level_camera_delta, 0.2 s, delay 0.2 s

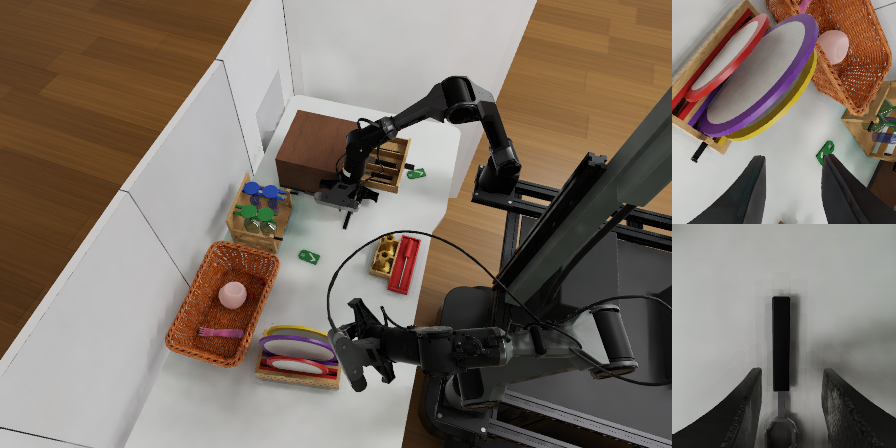R 31 1062 696, -6 98 -17, -96 -1 29, 30. L 22 844 257, -58 74 33, -39 -61 69, 30. Camera 1107, 0 85 52, 100 0 0

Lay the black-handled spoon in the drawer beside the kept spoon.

R504521494500499498501 L500500500500500500501
